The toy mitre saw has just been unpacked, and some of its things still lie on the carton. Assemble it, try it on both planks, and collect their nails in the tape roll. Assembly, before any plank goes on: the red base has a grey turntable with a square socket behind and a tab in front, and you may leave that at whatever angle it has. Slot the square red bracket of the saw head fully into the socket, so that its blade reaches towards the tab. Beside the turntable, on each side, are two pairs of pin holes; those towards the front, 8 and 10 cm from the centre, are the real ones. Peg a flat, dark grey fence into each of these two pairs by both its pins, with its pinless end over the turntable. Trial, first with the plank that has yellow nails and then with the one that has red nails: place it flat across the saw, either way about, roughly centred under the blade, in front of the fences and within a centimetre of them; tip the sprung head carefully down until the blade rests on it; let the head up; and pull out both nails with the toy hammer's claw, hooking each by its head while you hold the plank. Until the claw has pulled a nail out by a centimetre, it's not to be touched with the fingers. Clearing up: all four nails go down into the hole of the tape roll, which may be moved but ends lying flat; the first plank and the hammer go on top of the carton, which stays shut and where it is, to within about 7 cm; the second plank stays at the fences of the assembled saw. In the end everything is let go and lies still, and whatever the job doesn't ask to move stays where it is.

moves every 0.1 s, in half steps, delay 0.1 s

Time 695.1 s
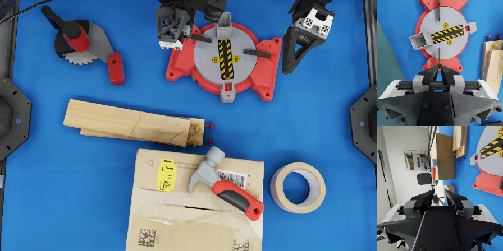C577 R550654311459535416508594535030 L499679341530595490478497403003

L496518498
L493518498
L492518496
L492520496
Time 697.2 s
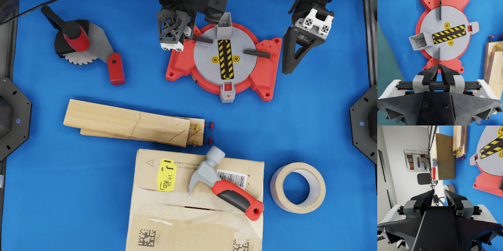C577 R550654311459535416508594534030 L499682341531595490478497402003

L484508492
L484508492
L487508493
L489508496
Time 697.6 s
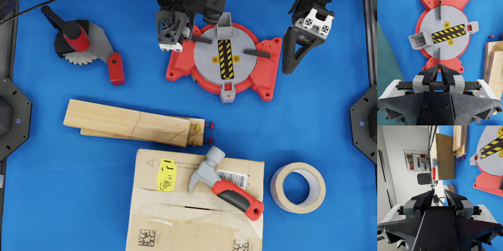C577 R550654311459535416508594534030 L499682341532594491479497402003

L491508495
L491508495
L495510497
L498510497
L496510495
L496510498
L496510498
L496510495
L496512495
L498510497
L496512495
L496512495
L496512498
L496512495
L496512495
L496512498
L496512495
L493512495
L491512492
L491510492
L489510493
L491512492
L491510492
L491510492
L491510495
L491510495
L491510492
L491510492
L491510495
L491510492
L491510492
L491510492
L491510492
L491510495
L492510493
L492510493
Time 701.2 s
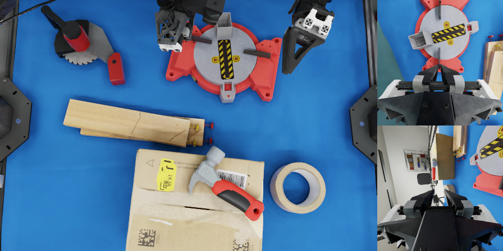C577 R550654311459535416508594534030 L499682341532594491479497402003

L492510493
L492510493
L492510493
L492508493
L492510493
L493506495
L495500497500500503498
L498496497
L504488499
L506488501
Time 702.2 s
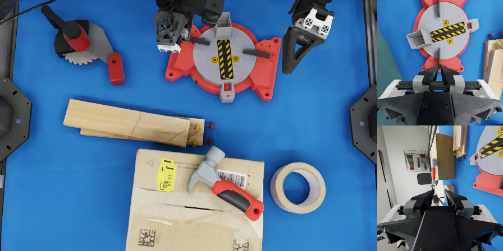C577 R550654311459535416508594534030 L497682340529595490478496402003

L510486500
L508486501
L510486503
L511486501
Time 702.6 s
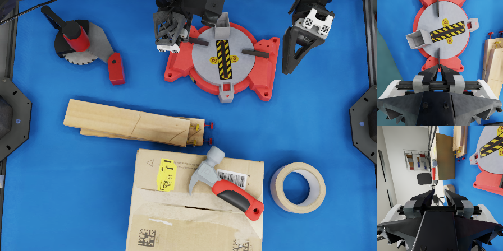C577 R550654311459535416508594534030 L497682340528595489478496403003

L511486501
L511486501
L511486501
L511486501
L511486501
L511486501
L510488503
L507492499
L504494499
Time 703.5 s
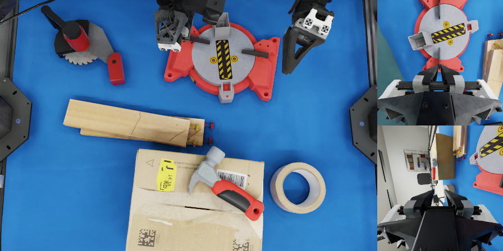C577 R550654311459535416508594534030 L498681340529595490478496402003

L503496498
L503496498
L503496498
L503496498
L503496498
L503496500
L503496500
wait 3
L499498498
L496498495
L495498494
L493498495
L492498493
L491498495
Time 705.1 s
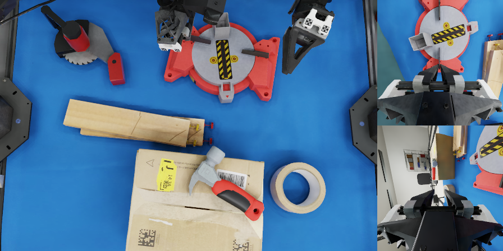C577 R550654311459535416508594534030 L498681340530595490478497402003

L492498496
L493498495
L493498495
L493498495
L493498495
L492498496
L494498499
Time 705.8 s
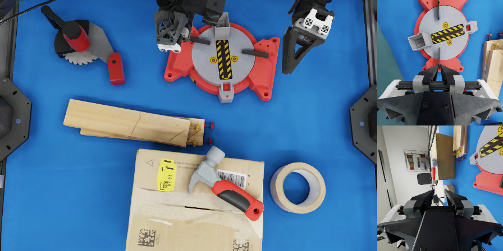C577 R550654311459535416508594534030 L498681340530595490478497402003

hold
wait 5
L497500502500498497498
hold
L499500506
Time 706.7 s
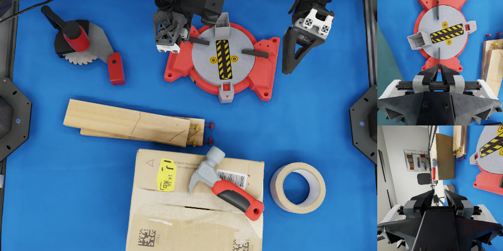C577 R550654311459535416508594534030 L497681339531595490479497402003

L499500506
hold
L498500504
L498500504
L498500504
L498500504
L498500504
L498500504
L498502504
L498500504
L498500504
L498500504
L498500504
L499500506
L498500507
L498500504
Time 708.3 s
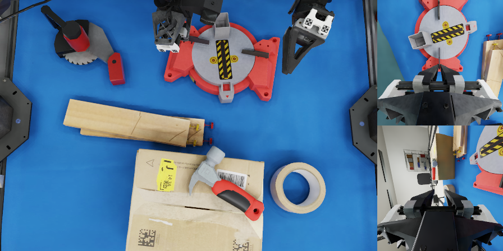C577 R550654311459535416508594534030 L497681340531595491479497402003

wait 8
L502500499
hold
hold
L502502499
L502504499
L502506499500500503498
L502508499
L500510497
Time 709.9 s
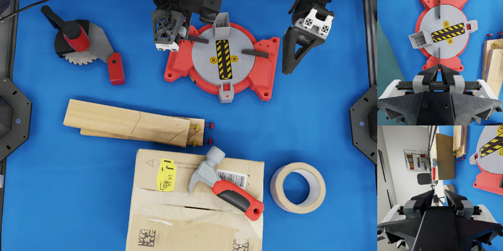C577 R550654311459535416508594534030 L497681340530595491479497402003

L503512498
L503514498500500503498
L503516498
L502516496
L502514496
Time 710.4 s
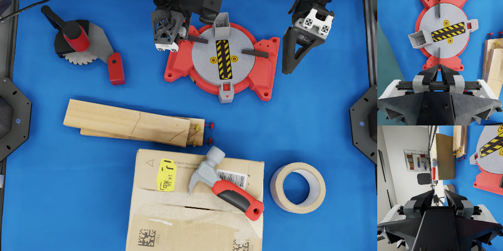C577 R550654311459535416508594534030 L496681340530595491479497402003

L502514496
L503512498
L503512498
L502514496
L502514496
L503512498
L505512496
L502514496
L503512498
L502514496
L503512498
L505512496
L503512498
L503512498
L506506495
L508500494
L508502494
L506504495
L506506495
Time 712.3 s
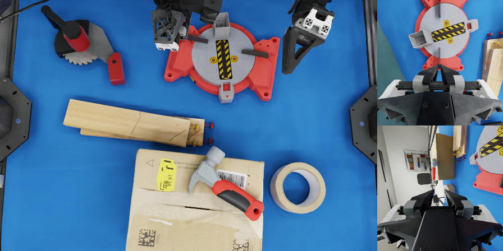C577 R550654311459535416508594534030 L496681341530595491479497402003

L505506496
L505506496
L505506496
L506506495
L506506495
L506506495
L506506495
L506506495
L506504495
L506504495
L506506495
L506506495
L506506495
L504506499
L502506499
L502504499
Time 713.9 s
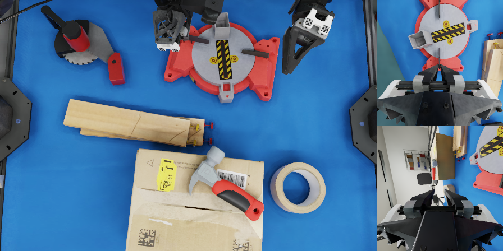C577 R550654311459535416508594534030 L497681340529595490479497402003

hold
hold
hold
hold
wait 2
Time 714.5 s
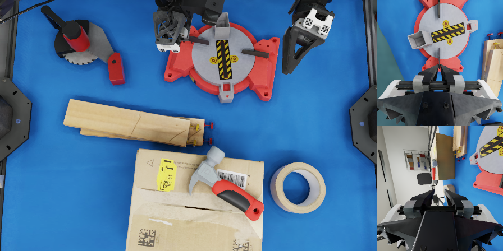C577 R550654311459535416508594534030 L497681340529595490479497402003

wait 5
L499504498498500501498
L498508501
L497512500497500502498
L499512498
L499510498
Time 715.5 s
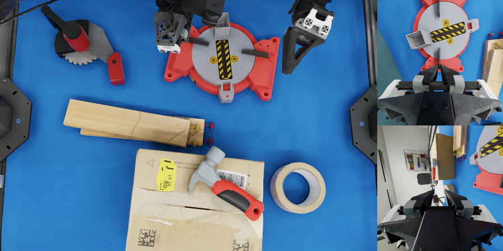C577 R550654311459535416508594534030 L497683340528595489479495402003

L499504498
L500502500
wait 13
L498504501501500502498
L497510500
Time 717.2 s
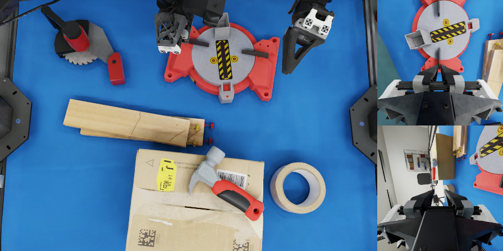C577 R550654311459535416508594534030 L497683340528595489479495402003

L496510498500500503498
L496510498
L496510498
L496510498
L496510498
L496510498
L499504498
L500498500
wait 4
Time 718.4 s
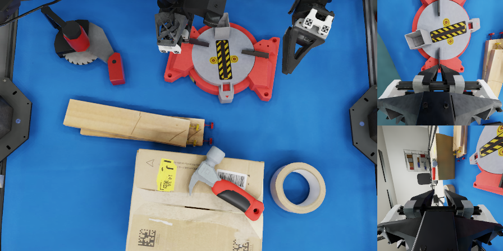C577 R550654311459535416508594534030 L497683340527596489479495402003

hold
hold
L503498500502500499516
L502500499502500499516
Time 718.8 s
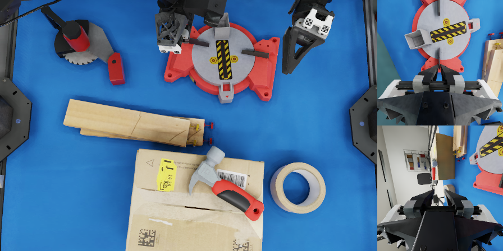C577 R550654311459535416508594534030 L497684340527596489479495402006

L500498500500500497511
L502498499
hold
hold
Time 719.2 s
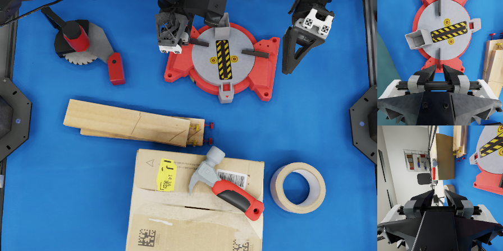C577 R550654311459535416508594534030 L497684340528596489480495402017

hold
L497494500
L494490499
L491476502
L488464501
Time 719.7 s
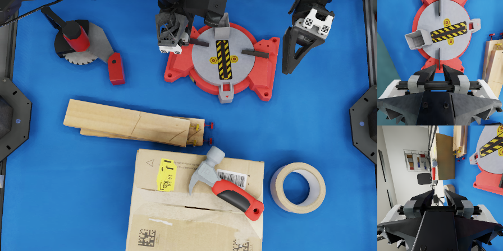C577 R550654311459535416508594534030 L497684340527596489480494402017

L485446504
L483434508
L482434509503496498500
L482438509505492496500
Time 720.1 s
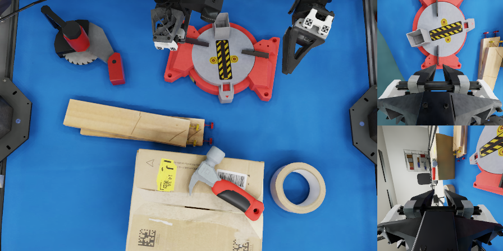C577 R550654311459535416508594534030 L495677339526596488479494402017

L480450503506482498500
L475464497508474497500
L473478488509466495500
L474488483512462496500
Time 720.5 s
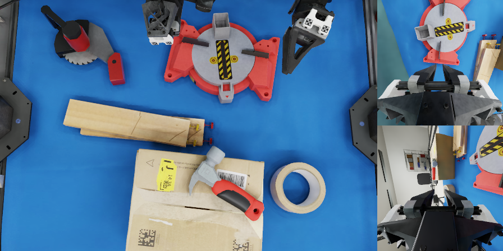C577 R550654311459535416508594534030 L491672340528596496495497400017

L474492477512460496500
L474494480512460496500
L472494484512460493537
L472496484512460493537
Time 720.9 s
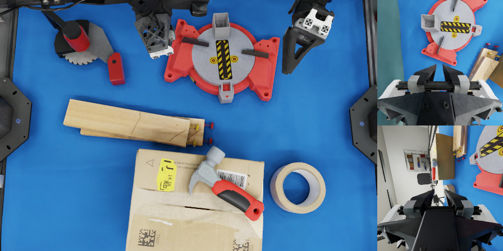C577 R550654311459535416508594534030 L488673335528595509523502403031

L471498482512462493523
L470498481512462496505
L468500482512462496500
L469500483513462494500
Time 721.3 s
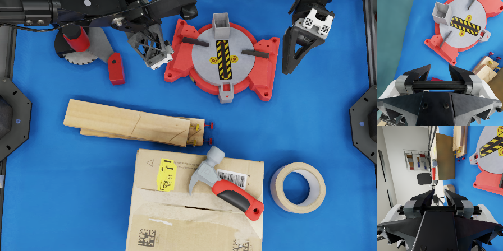C577 R550654311459535416508594534030 L484674332527594522549507413053

L469502483512462493500
L468502485512462493500
L468502485512464493500
L465504484513464494500
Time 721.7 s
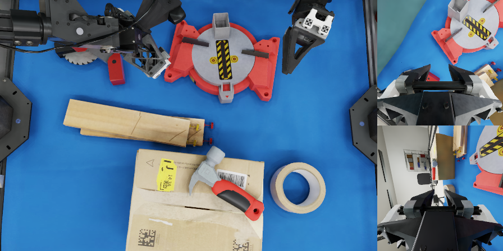C577 R550654311459535416508594534030 L481675329523591534571508430053

L465506484513462494500
L465506484513462494500
L465506484515464493500
L463508486515464493500
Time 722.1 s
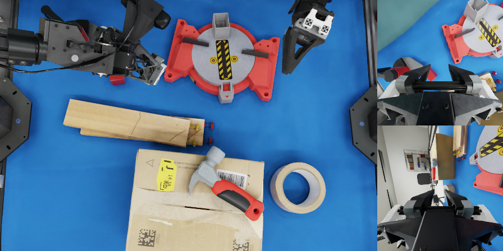C577 R550654311459535416508594534030 L477677326517587545587508452053

L462508484515462493500
L462508487516462495500
L462514487516462495500
L462520487516464498500
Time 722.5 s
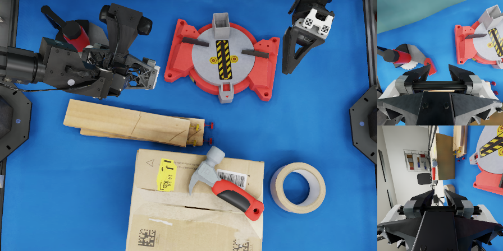C577 R550654311459535416508594534030 L472678324509583555597504477053

L460524488516462498500
L461526490516462498500
L463528491516464498500
L465526494516470498500
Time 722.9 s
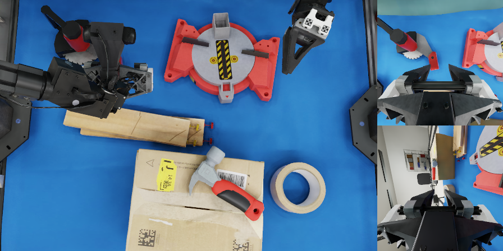C577 R550654311459535416508594534030 L468682322499578562600499503053

L472522497513478500500
L478518504510486503500
L482518509507494502500
L486518514505496503500
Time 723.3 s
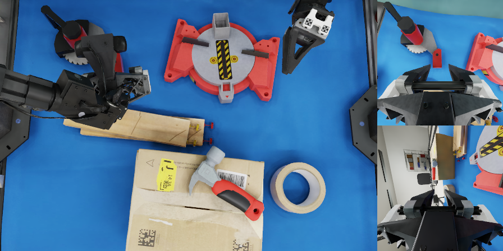C577 R550654311459535416508594534030 L466685322494576565599496514053

L485518517505498503500
L484518518505496503500
L485516517505496503500
L487512513504498505500
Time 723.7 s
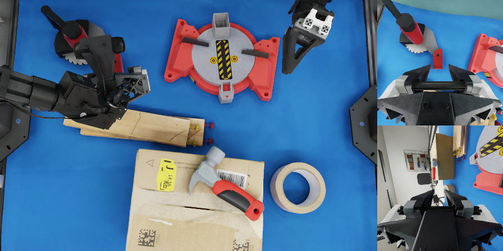C577 R550654311459535416508594534030 L465687323493575565599495516053

L489506511504500505500
L487506510504500505500
L487504510504500505500
L487504510504500505500
L487504510504500505500
L489504509504498505500
L487504510504498505500
L489504509504500505500
L489502509504498505500
L489502509504498505500
L489502509504500505500
L489502509504500505500
L487508513503498508500
L482514516505498509500
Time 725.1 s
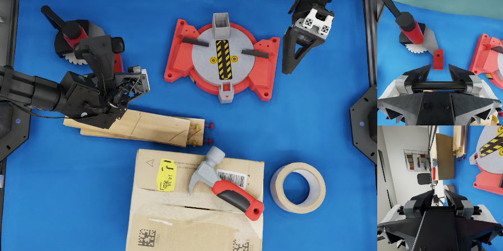C577 R550654311459535416508594534030 L465688324493575565599496516053

L483520524506500508500
L483524526506500508500
L482528529505500506500
L483528531504500505500
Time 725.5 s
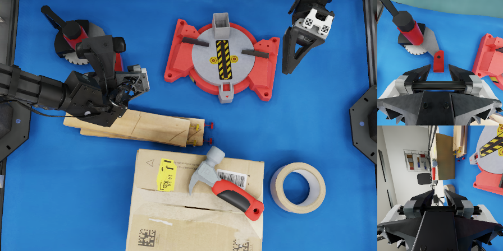C577 R550654311459535416508594534030 L464691327492574566599497516053

L484522525502500506500
L484518522502500506500
L485516520504500505500
L483518521504500505500
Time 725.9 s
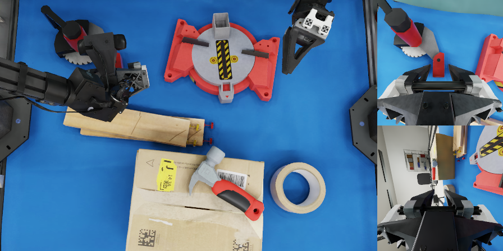C577 R550654311459535416508594534030 L463694329492575566599497516053

L485516520504500505500
L484512515502500506500
L484508512502500506500
L488504507
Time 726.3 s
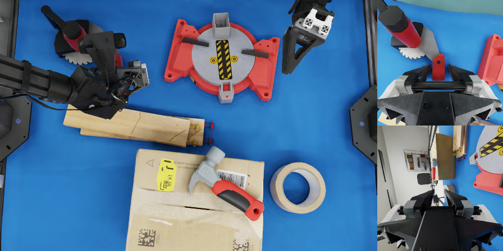C577 R550654311459535416508594534030 L463696331492575566599497516053

L489502506
L491502502502500503500
L494500499501500502500
L496500501
L494500502
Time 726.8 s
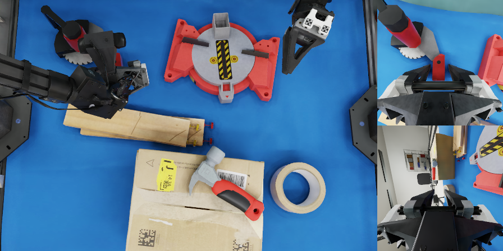C577 R550654311459535416508594534030 L463696331492575566599497516053

L494500502501502502461
L494500502502502503461
L492500503502502503475
L492498503502502503484
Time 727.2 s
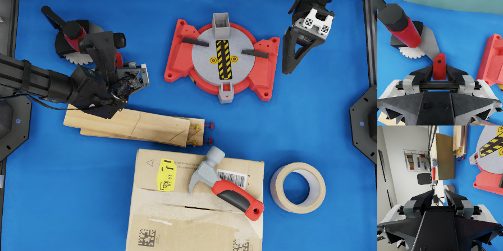C577 R550654311459535416508594534030 L463696330492575565599496516032

L492498503502502503484
L492498503502500503484
L492498503
L492498503
L492498503
L492498503
L492500503
L494500502
L497500502
L497500502
L497500502
L497500502
L497500502
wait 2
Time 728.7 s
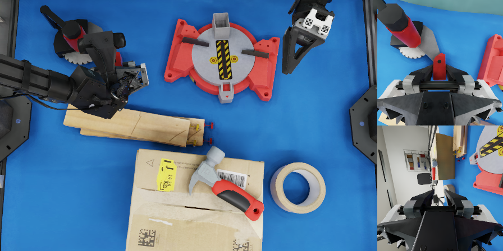C577 R550654311459535416508594534030 L463696331491575566599497516032

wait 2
L500494500
L500486500
L502478499
L504472499
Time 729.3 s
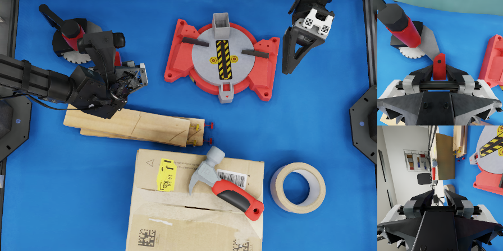C577 R550654311459535416508594534030 L462695331490574566599499516032

L512464496
L516458495
L523454494
L526452495499502493490
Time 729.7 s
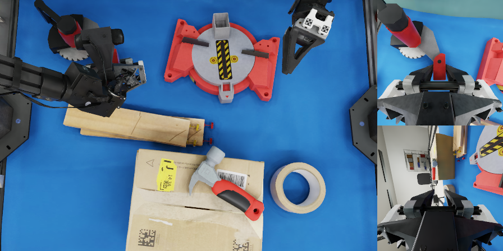C577 R550654311459535416508594534030 L462690331489574566599500517032

L522464496499502493490
L519478495499502493490
L518486496
L518488496
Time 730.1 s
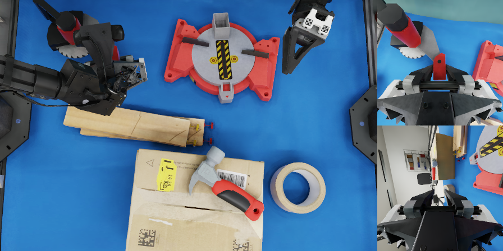C577 R550654311459535416508594534030 L463687330490574567599499516032

L518488496
L519488498
L519488498
L516488498
L516488498
L516488498
L516490498
L516490498
L513490497
L512492499
L512492499
L512492499
L512492499
L512492499
L512492499
L512492499
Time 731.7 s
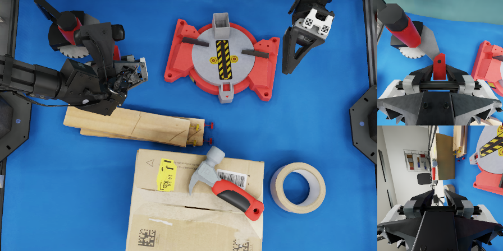C577 R550654311459535416508594534030 L463686330491574567599498516032

L509494498
L506496498
L504498499
hold
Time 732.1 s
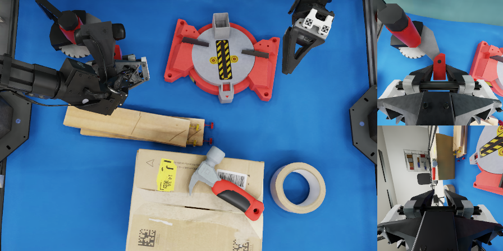C577 R550654311459535416508594534030 L464686330492574567599497516032

hold
R491488507504512489500 L517490492500510503490
R480476513510524480500 L529482482502522506490
R475468520514532476500 L540476476501528507490
R472464522516532475500 L543474477501530507490
R470462523516532475533 L544472481499530506490
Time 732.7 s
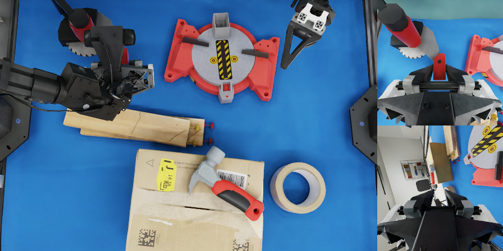C577 R547651314452546425530589535030 L470683326498574567600502500032

R469462525517532476533 L542472482499530506490
R469462522517532476520 L542470479501530504490
R469462522517532476500 L543470474501530502490
R470460521517532476500 L545470473501530502490
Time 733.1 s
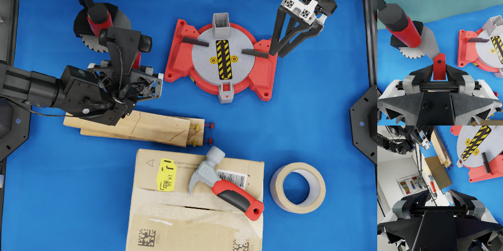C577 R543645318447560440552579533062 L476679321507575566598507482032

R470460523518532478500 L547470473502530503490
R470458526518532478500 L548470477501532504490
R470460526517532476500 L550470479500532503490
R468460528517532476500 L548472483500530503490
